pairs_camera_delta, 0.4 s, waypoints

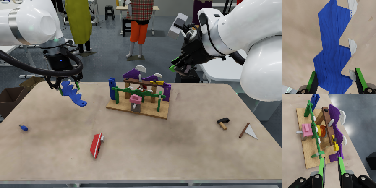R 122 -103 567, -44 18 88, 40 -84 37, 25. L -303 -16 671, 6 83 55, 80 -37 48, 65. Camera 557, 2 -79 -61

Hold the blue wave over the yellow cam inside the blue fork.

R: position x=-65 y=-24 z=-16 rotation rx=+12.1 ry=-0.9 rz=-21.8 grip=-1 | L: position x=+53 y=-29 z=-36 rotation rx=-0.8 ry=+23.2 rz=+11.3 grip=-40
